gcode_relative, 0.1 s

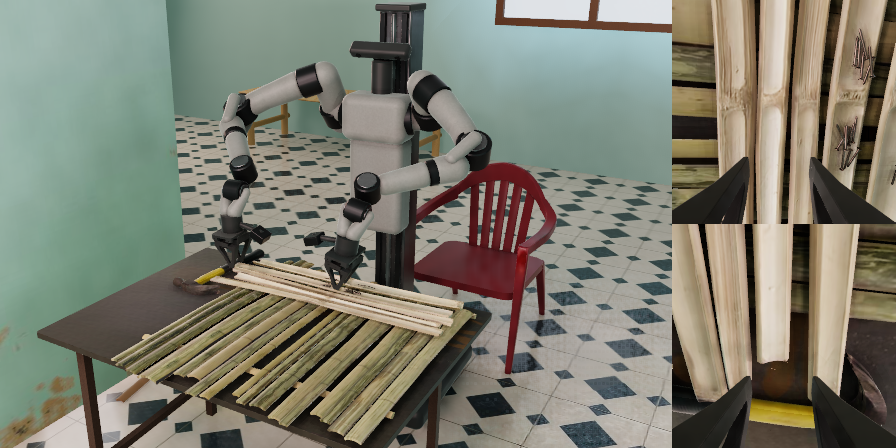R 429 -219 77, -6 2 -100, 100 -4 -6, 38. L 433 93 80, -5 -19 -98, -100 1 5, 38. Camera 1899 820 831, -84 -42 -34, -45 89 0

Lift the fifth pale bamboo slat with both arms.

T1 G91 G1 X2.6 Y-0.2 Z-1.0
T2 G91 G1 X3.1 Y-1.4 Z-0.9 A-0.2 B0.0 C0.1 S37.9
